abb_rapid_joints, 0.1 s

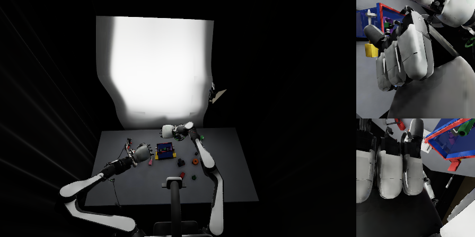R joints -13 -109 140 -108 65 3, 591 8 152, -6 1 -100, -17 -99 0, 90, tips 25 135 75, 29 18 84, 25 75 10, 40 75 -2, 55 74 -17. L joints 39 -44 56 40 -34 78, 470 202 166, 22 -7 -97, 37 -92 15, 47, tips 33 -110 72, 34 -38 74, 16 -73 11, 30 -72 -4, 44 -72 -18. Camera -43 -9 1192, 62 -3 -79, -2 -100 3
T_ROB_R: MoveAbsJ [-12.7,-108.5,139.7,-107.8,65.1,3.3], vmax, fine, tool0;
T_ROB_R: g_MoveTo 89.5;
T_ROB_R: Set_thumb [25.0,134.9,74.6];
T_ROB_R: Set_index [29.5,17.8,84.3];
T_ROB_R: Set_middle [24.9,74.9,9.9];
T_ROB_R: Set_ring [40.0,74.7,-1.7];
T_ROB_R: Set_little [55.1,74.2,-17.3];
T_ROB_L: MoveAbsJ [38.6,-44.0,56.5,40.0,-33.6,77.9], vmax, fine, tool0;
T_ROB_L: g_MoveTo 46.6;
T_ROB_L: Set_thumb [33.2,-110.2,71.7];
T_ROB_L: Set_index [34.3,-37.5,74.2];
T_ROB_L: Set_middle [16.2,-72.8,11.0];
T_ROB_L: Set_ring [30.4,-72.4,-3.6];
T_ROB_L: Set_little [43.8,-71.8,-17.8];

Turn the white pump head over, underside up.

T_ROB_R: g_MoveTo 94.8;
T_ROB_R: Set_thumb [25.2,134.4,74.7];
T_ROB_R: Set_index [29.6,18.3,84.3];
T_ROB_L: MoveAbsJ [47.3,-42.0,58.0,27.8,-42.0,85.9], vmax, fine, tool0;
T_ROB_L: g_MoveTo 52.4;
T_ROB_L: Set_thumb [33.3,-109.4,71.6];
T_ROB_L: Set_index [34.4,-38.2,74.0];
